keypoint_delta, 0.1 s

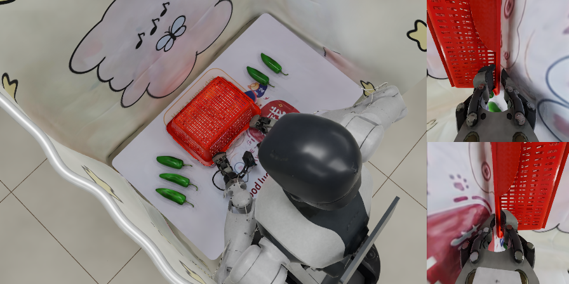R 163 1583 513, -85 41 34, -31 -90 31, 11. L 24 1582 366, -37 42 83, 33 89 -31, 11. Camera 1608, 0 97 26, 100 0 0

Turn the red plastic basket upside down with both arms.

R500493500511527489494486506 L501493500510527490493486506
